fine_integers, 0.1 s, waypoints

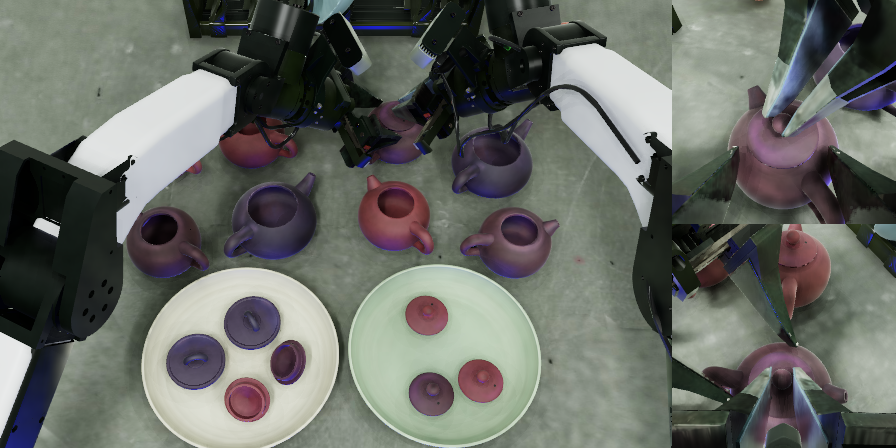R 544 -83 74, 33 62 -71, 88 -48 -1, 12. L 539 -58 56, 29 -74 -61, -93 -37 0, 54. Camera -15 -3 724, 52 0 -85, 1 -100 1
54374,-8348,7380,-22239,-13147,-9174,1236,53869,-5799,5552,20228,-13760,9873,5425

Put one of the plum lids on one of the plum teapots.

54376,-8548,6980,-22412,-13167,-9085,2000,53899,-5775,5566,20242,-13735,9872,5352
